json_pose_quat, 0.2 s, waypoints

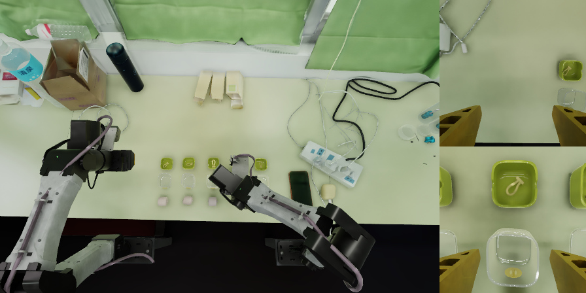R 232 -80 39, 37 -2 -93, 0 -100 2, 67. L 278 310 161, 31 0 -95, -1 -100 0, 67. Camera 70 -26 903, 32 1 -95, 1 -100 -1
{"right": {"position": [0.232, -0.080, 0.039], "rotation": [0.010, 0.983, 0.000, 0.186], "gripper": 0.067}, "left": {"position": [0.278, 0.310, 0.161], "rotation": [0.001, 0.988, -0.005, 0.155], "gripper": 0.067}}

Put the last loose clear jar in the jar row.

{"right": {"position": [0.247, -0.099, 0.111], "rotation": [-0.023, 0.978, -0.005, 0.206]}, "left": {"rotation": [0.000, 0.988, -0.004, 0.155], "gripper": 0.068}}
